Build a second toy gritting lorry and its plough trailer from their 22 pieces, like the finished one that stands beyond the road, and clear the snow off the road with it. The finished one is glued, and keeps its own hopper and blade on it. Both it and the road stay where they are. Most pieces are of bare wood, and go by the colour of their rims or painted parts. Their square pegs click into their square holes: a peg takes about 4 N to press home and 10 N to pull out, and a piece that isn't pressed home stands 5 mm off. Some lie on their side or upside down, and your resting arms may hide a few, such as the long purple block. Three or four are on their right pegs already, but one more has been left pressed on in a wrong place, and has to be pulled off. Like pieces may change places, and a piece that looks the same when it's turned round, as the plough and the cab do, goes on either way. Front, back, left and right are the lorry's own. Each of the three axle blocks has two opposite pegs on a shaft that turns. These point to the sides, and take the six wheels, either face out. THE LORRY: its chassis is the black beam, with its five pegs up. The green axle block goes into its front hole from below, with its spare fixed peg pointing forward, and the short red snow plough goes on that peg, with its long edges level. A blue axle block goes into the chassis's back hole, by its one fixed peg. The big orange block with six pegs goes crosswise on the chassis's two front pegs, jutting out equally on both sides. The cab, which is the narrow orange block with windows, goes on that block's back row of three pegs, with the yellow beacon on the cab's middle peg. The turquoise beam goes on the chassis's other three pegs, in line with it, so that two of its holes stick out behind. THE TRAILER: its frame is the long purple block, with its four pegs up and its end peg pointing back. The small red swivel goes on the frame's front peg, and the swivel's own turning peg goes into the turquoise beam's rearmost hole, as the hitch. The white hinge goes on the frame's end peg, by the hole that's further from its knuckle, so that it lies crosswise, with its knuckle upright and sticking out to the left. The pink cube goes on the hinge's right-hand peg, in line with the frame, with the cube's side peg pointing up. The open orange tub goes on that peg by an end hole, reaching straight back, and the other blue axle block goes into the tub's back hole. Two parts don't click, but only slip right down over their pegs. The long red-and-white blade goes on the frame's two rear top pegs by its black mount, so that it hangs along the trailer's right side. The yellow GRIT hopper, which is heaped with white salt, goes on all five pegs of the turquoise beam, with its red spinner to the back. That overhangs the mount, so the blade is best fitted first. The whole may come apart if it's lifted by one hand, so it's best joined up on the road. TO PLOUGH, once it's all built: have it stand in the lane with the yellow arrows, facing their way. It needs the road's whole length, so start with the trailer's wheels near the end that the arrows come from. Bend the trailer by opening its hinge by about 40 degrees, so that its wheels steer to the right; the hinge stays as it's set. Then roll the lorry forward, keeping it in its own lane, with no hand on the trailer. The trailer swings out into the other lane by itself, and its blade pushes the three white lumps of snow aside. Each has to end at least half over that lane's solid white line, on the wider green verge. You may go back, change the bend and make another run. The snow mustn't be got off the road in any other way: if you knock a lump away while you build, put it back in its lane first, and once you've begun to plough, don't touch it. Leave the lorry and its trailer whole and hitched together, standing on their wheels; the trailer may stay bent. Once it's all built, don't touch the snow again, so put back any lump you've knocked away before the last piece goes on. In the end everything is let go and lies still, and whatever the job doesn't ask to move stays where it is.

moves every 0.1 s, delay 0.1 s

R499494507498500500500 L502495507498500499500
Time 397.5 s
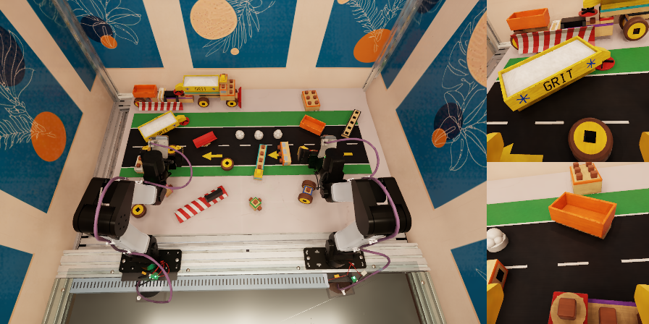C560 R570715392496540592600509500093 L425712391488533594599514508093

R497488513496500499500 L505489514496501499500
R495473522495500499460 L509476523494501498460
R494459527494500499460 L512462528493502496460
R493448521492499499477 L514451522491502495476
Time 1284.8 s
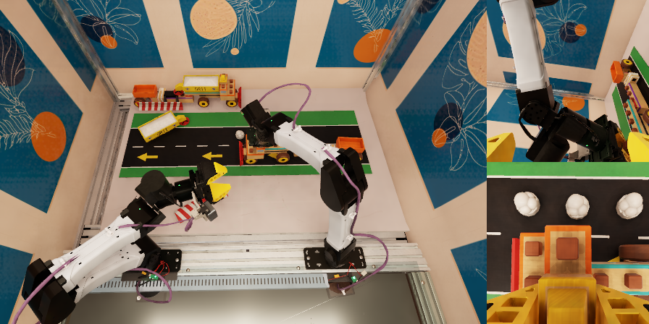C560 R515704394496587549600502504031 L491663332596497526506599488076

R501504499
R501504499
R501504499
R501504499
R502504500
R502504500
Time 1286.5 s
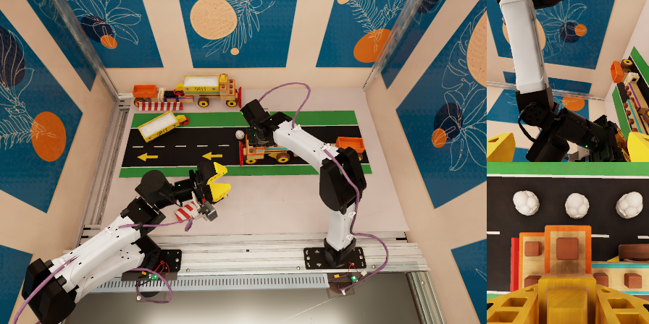C560 R515704394497587548600501504031 L491663332596497526506599488076

R511540479485499492490
R513545475483499491490
R512544475483499490490
R512544476484499489490
R512544475485499489490
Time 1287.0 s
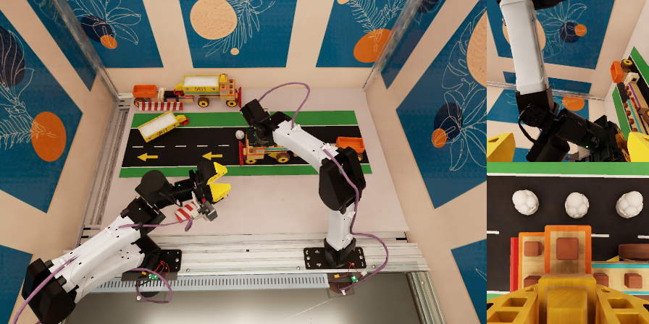C560 R515704394497588548600501504031 L491663332596497526506599488076

R512544475486499490490
R513544475485499491490
R513544475484499492490
R514544476483500493490
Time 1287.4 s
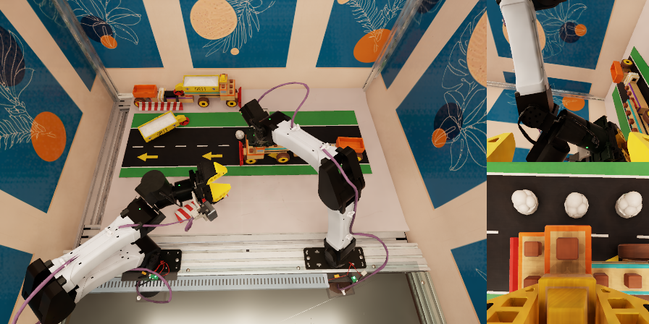C560 R515704394498588548600500504031 L491663332596497526506599488076

R514544476482500494490
R514544475483500494490
R513544474484499493490
R513544474484499493490
R513545473485499493490
R513544474485499493490
R512543475484499492490
R511539476483499491490
R510539476482499490490
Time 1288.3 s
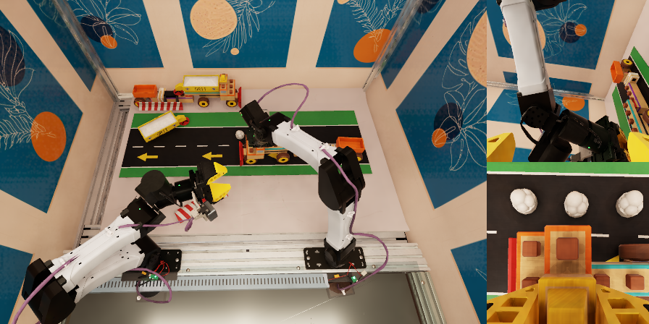C560 R515705394498588548600500504031 L491663332596497526506599488076

R512539475483499491490
R514540475485499493490
R519552465480499490490
R523563455474499488490
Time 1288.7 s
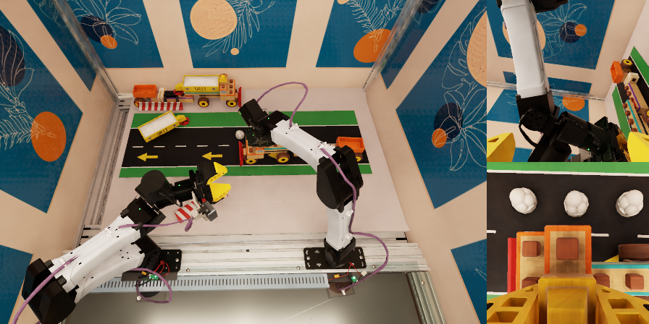C560 R515705394498588547600499504031 L491663332596497526506599488076

R522563456474499487490
R522561457474499488490
R521559458475499488490
R522560457475499488490
R521560457475498488490
R521559458475499488490
R521559458475499488490
R521559458475499488490
R522560458475499488490
R522560458475499488490
R521559458475499488490
R521559457475498488490
R521559458475499488490
R500500500500500500490
hold
R502505498
R501505497
R500504498499500500490
R499501499501500501490
R500500500502500502490
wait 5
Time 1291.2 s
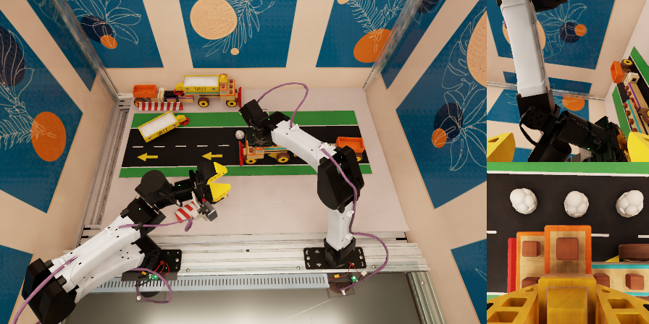C560 R515705394498588547600500504031 L491663332596497526506599488076

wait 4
R500501498501500501516 L498507504493498502500
R500501498501500501516 L496514508486496503500
R501493494501500501515 L494521510479494504473
R500481492 L491525513474492504473
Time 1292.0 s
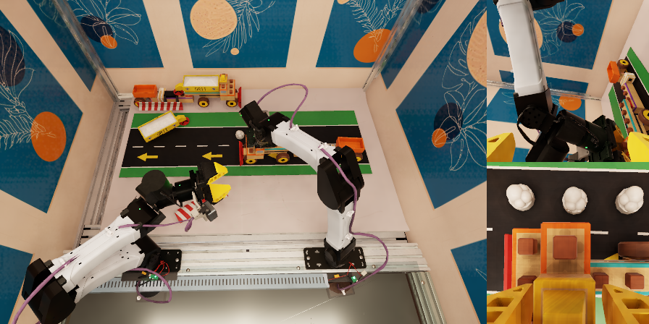C560 R516706393499589546600499504046 L491665333596501527504598482064

R500466487502500502500 L489527515472490504485
R500453481503501502500 L487527515472489504500
R498451485505501504500 L490519511478491503500
R499443487506501505500 L489519510478491502500
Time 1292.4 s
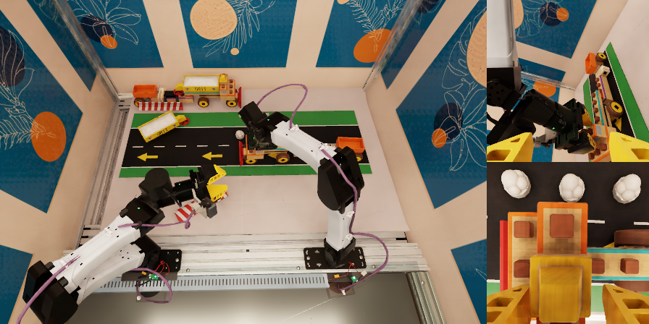C560 R515703389500590544600497506046 L488673336594512533502592461050

R502441487506502504500 L488519510477490502500
R503443488505502503500 L485521511475488502500
R503445487505502503500 L484523510473487502500
R505453488504502502500 L484523508473486502500
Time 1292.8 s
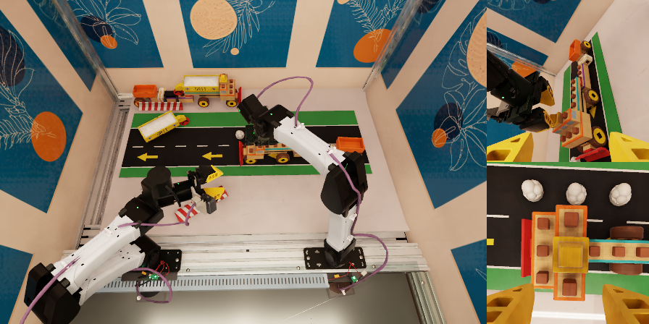C560 R515691387498589545600499506046 L485680338590522537503582443050

R507460490504503502500 L483523507473486502500
R507468492504503502500 L482522506473486501500
R505473493505502502500 L481521506473485501500
R504475495505502502500 L481521503473485501500
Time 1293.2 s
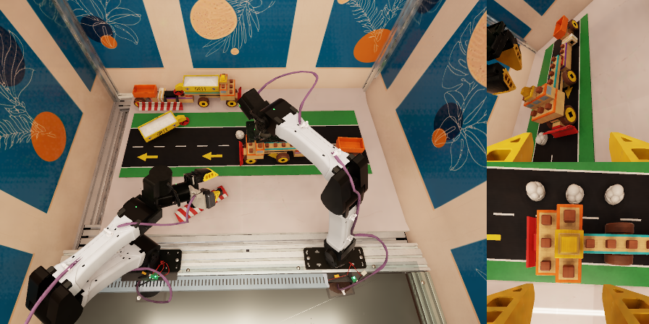C560 R516687385499590543600498505046 L481688340585534541509566426050

R503474497506502503500 L482520501474485501500
R502473498507502503500 L481520500474484501500
R502474499507502504500 L480520499474483501500
R502475499507502504500 L480519498474483501500
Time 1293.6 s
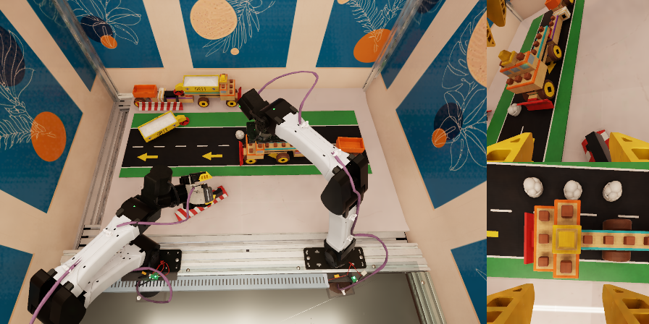C560 R516687384500590543600497506046 L476694340578546542518548414050

R502475499507502504500 L479519497475483501500
R502475500507502504500 L479519496475482501500
R502475500507502504500 L479519494475482501500
R502475499507502504500 L479518493475482501500
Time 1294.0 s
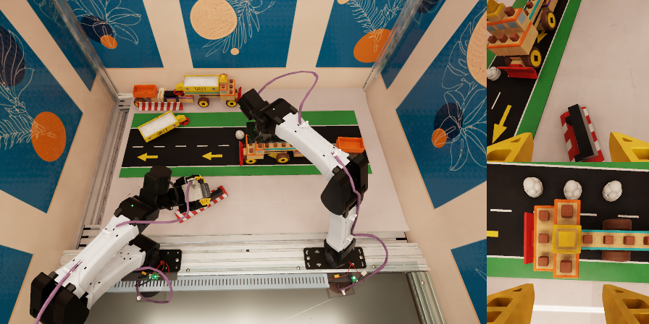C560 R516687384500590543600497506046 L470701339571557541530528409050

R502475499507502504500 L479517492476481501500
R502475500507502504500 L481517491477482501500
R502475500507502504500 L482517490478483501500
R502475500507502504500 L486512493484487501500
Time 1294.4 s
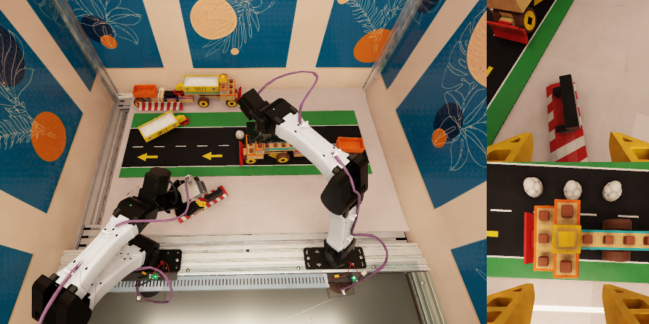C560 R516687384500590543600497506046 L465706337564566539544510411050

R502475499507502504500 L493511497488490501500
R502475500507502504500 L499511500491492500500
R501477500506502504500 L501512502493494500500
R500481500505502503500 L502511502495495500500
